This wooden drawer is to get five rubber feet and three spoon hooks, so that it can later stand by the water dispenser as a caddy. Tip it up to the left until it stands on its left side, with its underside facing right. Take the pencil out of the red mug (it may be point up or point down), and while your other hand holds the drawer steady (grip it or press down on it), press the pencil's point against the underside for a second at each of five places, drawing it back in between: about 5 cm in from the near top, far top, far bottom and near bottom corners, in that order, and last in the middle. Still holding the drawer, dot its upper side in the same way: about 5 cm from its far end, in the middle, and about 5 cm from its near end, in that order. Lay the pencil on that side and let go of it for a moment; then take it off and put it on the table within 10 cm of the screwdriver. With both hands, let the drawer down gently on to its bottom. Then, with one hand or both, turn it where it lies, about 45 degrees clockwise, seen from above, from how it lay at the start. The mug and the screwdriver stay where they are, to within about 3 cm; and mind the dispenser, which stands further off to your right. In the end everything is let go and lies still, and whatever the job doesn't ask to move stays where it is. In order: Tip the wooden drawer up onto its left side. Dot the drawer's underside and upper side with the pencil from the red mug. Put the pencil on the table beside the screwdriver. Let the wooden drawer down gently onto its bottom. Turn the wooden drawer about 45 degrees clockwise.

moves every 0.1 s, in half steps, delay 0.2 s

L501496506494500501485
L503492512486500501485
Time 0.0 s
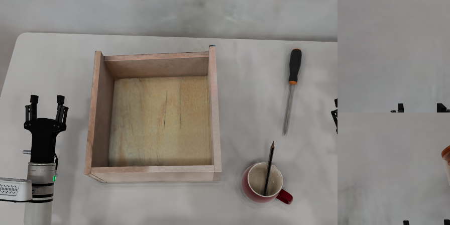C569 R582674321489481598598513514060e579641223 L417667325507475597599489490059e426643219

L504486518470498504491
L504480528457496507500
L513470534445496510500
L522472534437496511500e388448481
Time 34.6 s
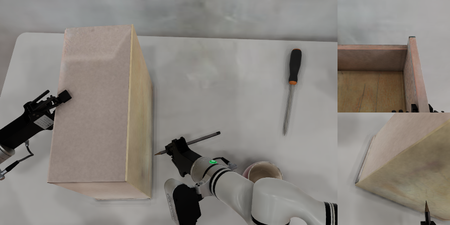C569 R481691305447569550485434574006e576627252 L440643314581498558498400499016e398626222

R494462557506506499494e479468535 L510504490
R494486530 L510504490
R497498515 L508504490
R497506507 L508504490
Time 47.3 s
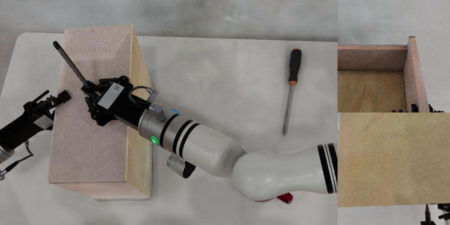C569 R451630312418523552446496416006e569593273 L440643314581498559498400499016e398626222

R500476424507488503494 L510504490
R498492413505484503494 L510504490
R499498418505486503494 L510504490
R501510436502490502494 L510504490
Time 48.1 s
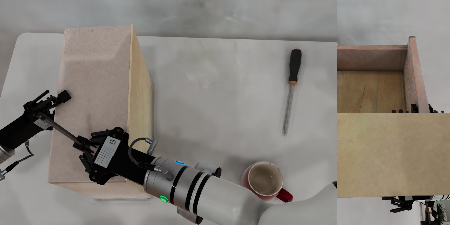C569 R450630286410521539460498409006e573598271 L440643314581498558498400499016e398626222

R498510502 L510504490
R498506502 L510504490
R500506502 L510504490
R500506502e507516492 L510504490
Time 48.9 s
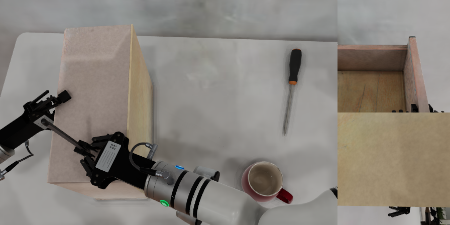C569 R450631286410519539460499409006e574604269 L440643314581498559498400499016e398626222

R502506502 L510504490
R502506502 L510504490
R502506502 L510504490
R502506502 L510504490
R500506502 L510504490
R500506502 L510504490
R502506502 L510504490
R502506502 L510504490
R502506502 L510504490
R502506502 L510504490
R502506502 L510504490
R502496502 L510504490
R502486502 L510504490
R502466510509492494494 L510504490
R502446518520484490494 L510504490
R503456534541472481494 L510504490
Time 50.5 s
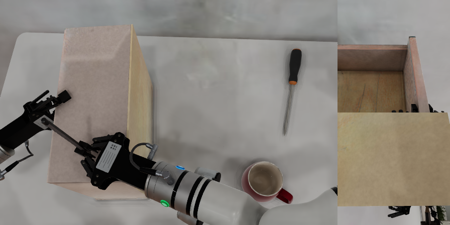C569 R450630285410521537462500408006e575599270 L440643314581498559498400499016e398626222

R503478542555462472494 L510504490
R505486550560462467495 L510504490
R501484545560464465495 L510504490
R499482541560464465495 L510504490
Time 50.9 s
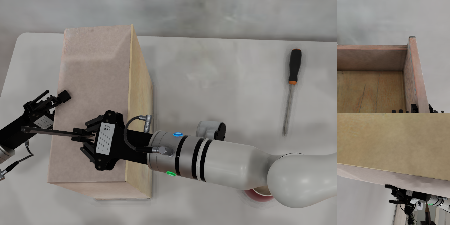C569 R450625292407529522489535407006e576582272 L440643314581498559498400499016e398626222

R498484539560464463495 L510504490
R496482538560466463495 L510504490
R494482538560464463495 L510504490
R494484538560464463495 L510504490
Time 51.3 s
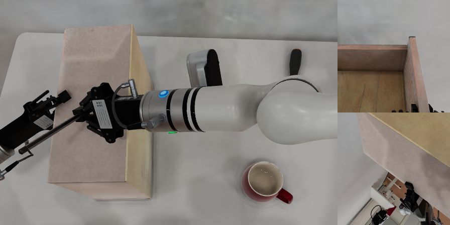C569 R451624299413546514525568431006e571569272 L440643314581498559498400499016e398626222

R493484536558466463495 L510504490
R492484530558464463495 L510504490
R491484533558464463495 L510504490
R491486535555464462495 L510504490
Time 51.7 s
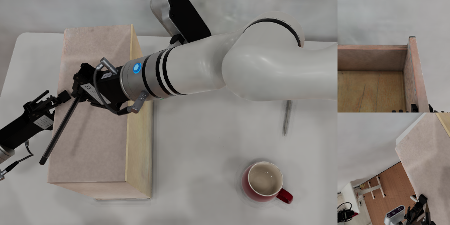C569 R451622307424564516559577475006e560560271 L440643314581498559498400499016e398626222

R489486535555464462495 L510504490
R488486537553462460495 L510504490
R488486537550462459495 L510504490
R485496534543466460495 L510504490
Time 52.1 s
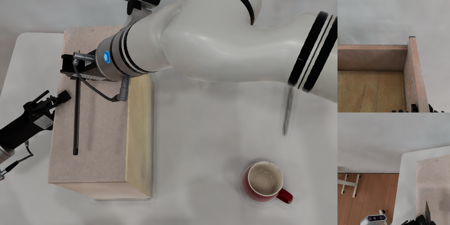C569 R450621316439575525580556523006e546557268 L440643314581498559498400499016e398626222

R484508532539466461495 L510504490
R487520517521480475495 L510504490
R490526502506494491495 L510504490
R496526501 L510504490
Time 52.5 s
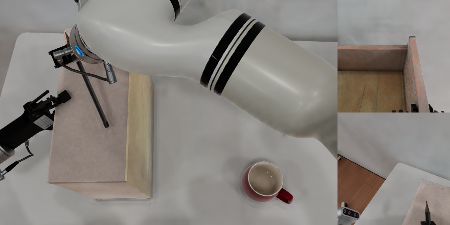C569 R448622322453581534582526551006e532559264 L440643314581498559498400499016e398626222

R498524502 L510504490
R500524500 L510504490
R498524500 L510504490
R498522502 L510504490
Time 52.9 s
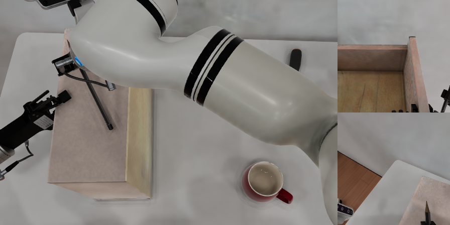C569 R448628322454582534582525552006e530561264 L440643314581498559498400499016e398626222

R498526500 L510504490
R502530500 L510504490
R503534497 L510504490
R503534495 L510504490
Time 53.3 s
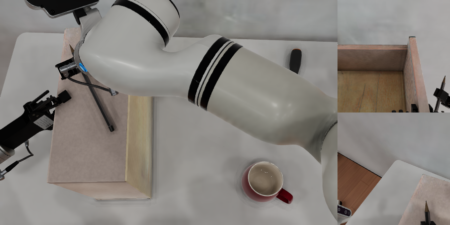C569 R447632323453581535582525552006e530563265 L440643314581498558498400499016e398626222

R502530498 L510504490
R502524498e506518509 L510504490
R503516497e506516507 L510504490
R504512499 L510504490
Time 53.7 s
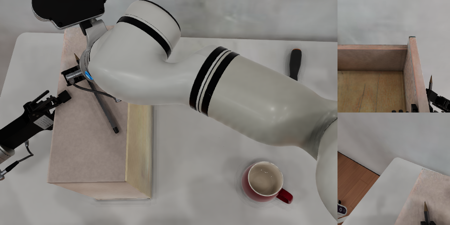C569 R447637323453581534582526552006e531565266 L440643314581498558498400499016e398626222

R502504500 L510504490
R500496500502500500514 L510504490
R500494500502500500514 L510504490
R498490500502498500511 L510504490
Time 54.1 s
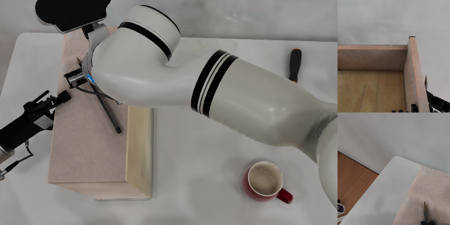C569 R448639322454582534582525552008e531567267 L440643314581498558498400499016e398626222

R498490502 L510504490
R497484503502500502509 L510504490
R497476503500500502509 L510504490
R506472491507500494506 L510504490
